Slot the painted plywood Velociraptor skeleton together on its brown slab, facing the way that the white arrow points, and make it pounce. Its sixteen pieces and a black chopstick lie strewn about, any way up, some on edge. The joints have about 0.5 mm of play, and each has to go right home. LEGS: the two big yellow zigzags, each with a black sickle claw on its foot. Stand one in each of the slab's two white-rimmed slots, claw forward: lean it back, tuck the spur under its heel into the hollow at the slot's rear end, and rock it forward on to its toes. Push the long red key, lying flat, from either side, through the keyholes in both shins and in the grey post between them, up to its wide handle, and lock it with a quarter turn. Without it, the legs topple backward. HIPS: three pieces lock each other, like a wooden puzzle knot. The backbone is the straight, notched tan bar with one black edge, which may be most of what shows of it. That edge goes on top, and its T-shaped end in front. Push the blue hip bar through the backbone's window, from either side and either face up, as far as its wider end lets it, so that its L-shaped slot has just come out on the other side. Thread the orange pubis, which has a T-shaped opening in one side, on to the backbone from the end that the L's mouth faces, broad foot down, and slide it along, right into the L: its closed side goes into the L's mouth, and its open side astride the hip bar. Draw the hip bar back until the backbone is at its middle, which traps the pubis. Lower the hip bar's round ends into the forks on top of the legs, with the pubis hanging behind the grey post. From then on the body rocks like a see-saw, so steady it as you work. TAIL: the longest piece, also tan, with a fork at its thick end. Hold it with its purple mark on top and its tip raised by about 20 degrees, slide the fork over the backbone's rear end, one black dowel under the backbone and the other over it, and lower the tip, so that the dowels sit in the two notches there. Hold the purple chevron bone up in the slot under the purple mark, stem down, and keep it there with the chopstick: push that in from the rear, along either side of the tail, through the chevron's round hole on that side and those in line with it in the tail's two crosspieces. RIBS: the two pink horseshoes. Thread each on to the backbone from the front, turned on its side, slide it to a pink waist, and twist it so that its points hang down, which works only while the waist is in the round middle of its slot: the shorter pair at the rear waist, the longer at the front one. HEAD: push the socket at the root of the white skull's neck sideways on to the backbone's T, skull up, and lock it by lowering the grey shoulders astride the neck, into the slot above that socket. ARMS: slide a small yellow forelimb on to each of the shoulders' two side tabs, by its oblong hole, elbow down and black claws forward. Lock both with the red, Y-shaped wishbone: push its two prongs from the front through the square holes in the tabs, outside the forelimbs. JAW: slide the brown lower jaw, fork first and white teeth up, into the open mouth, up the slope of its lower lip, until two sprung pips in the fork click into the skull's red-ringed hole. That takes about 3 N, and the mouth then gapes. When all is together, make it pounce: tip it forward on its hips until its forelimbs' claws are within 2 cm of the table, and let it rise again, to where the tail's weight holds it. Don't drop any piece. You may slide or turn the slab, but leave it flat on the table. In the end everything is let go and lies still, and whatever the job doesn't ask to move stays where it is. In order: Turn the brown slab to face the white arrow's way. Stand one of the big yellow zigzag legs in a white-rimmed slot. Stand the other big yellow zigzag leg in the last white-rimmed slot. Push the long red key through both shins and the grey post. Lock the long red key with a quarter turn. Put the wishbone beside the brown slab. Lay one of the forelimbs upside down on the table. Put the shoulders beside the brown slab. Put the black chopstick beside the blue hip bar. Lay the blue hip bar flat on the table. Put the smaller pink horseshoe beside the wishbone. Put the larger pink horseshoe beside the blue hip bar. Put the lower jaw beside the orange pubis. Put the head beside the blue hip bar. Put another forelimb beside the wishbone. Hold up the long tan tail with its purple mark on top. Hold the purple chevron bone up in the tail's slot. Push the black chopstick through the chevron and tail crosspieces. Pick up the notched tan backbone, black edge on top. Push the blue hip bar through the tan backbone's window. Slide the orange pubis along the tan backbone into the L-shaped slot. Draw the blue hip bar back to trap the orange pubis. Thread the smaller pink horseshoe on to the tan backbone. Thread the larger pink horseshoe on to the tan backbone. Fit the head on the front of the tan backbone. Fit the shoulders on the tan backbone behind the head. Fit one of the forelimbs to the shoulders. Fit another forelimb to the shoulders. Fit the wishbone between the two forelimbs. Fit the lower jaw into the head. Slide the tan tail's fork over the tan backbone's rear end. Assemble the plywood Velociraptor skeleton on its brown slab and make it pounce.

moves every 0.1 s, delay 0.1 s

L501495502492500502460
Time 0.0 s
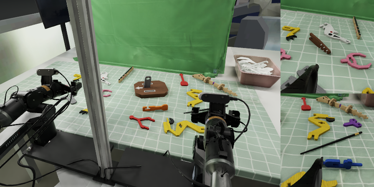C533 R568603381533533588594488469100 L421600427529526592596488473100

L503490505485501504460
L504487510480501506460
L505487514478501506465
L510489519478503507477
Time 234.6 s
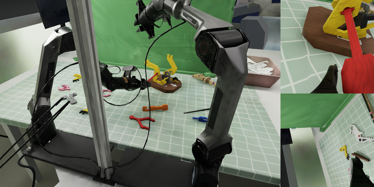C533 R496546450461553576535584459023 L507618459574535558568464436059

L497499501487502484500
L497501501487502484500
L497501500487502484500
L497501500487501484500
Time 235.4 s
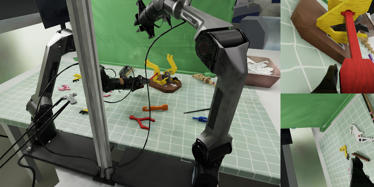C533 R496546450461553576535584459023 L508617459585523547548428449059

L496501501
L496502501
L496502501
L497501502
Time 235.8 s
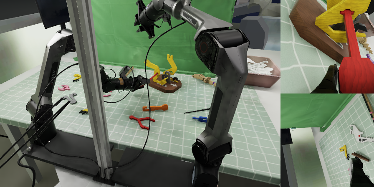C533 R496546450461553576535584459023 L508617459585523547547427450059

L497501502
L498500501
hold
hold
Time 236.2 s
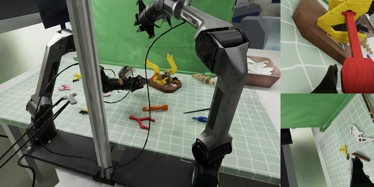C533 R496546450461553576535584459023 L507617459585522547547427450059

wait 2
L501502499503499500500
L501503497505497500500
L500503498505497500500
L501502497503499500500
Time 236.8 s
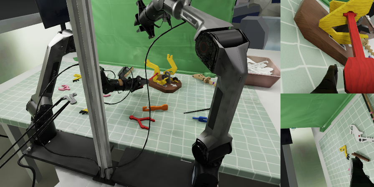C533 R496546450461553576535584459023 L506618459584521550548429449059

L501500498
L502500498
L502500498
L502500498
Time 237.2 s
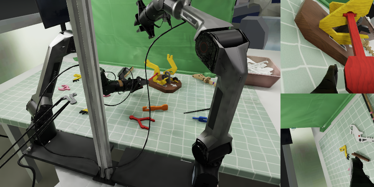C533 R496546450461553576535584459023 L506618459584520551548430448059

L502500498
L501500498
hold
hold
L500500500500500500460
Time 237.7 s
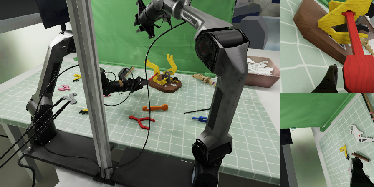C533 R496546450461553576535584459023 L507618459584520550548430448059

L500500500500500500460
L500500500500500500460
L500500500500500500460
L500500500500500500460
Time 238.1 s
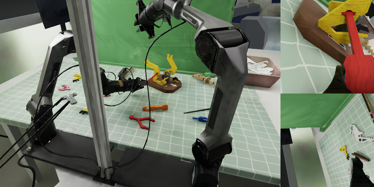C533 R496546450461553576535584459023 L507618459584520550548430448043

L500500500500500500460
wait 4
L499498501498501502490
L499495502497502504490
L498493503496502505490
L498494502497502505490
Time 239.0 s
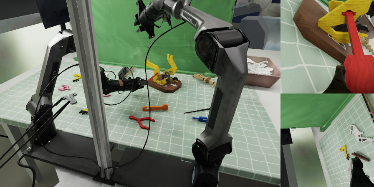C533 R496546450461553576535584459023 L507617459584522550549430448043

L498494503497503505490
L498492503496503506490
L498491504496504507490
L499493503497502505490
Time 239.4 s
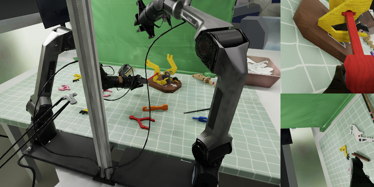C533 R496546450461553576535584459023 L506615459584528546551430449043

L501495501501501506490
L503496499505500508490
L505496497508500510490
L504496498507500508490
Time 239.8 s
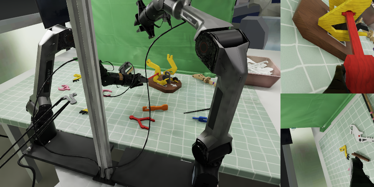C533 R496546450461553576535584459023 L506614459583533545554435448043

L503497499507499508490
L503497499507499509490
L504496499509499510490
L504496499509499511490
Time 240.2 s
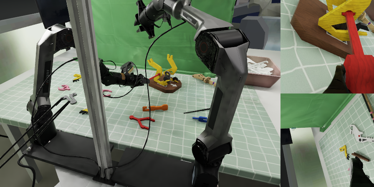C533 R496546450461553576535584459023 L508614457580537547560445442043

L502497501509499511490
L500498502508499510490
L498498503505499506490
L498497503502499503490
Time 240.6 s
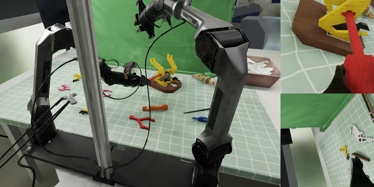C533 R496546450461553576535584459023 L509614457576540551565458437043

L498497503
L499497502
L499497502
L499497502
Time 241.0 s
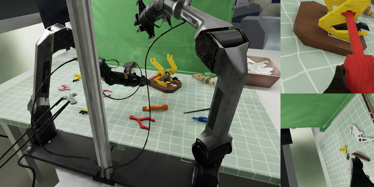C533 R496546450461553576535584459023 L509614457575540552566460436043

L499497502
L500498502
L500499502
hold
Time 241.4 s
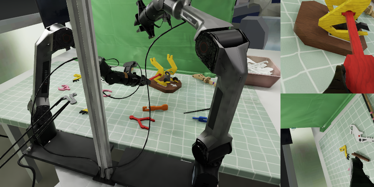C533 R496546450461553576535584459023 L509614457575541552566460437043

hold
hold
L500498501502499501490
L500498501504499503490
L500499501505499505490
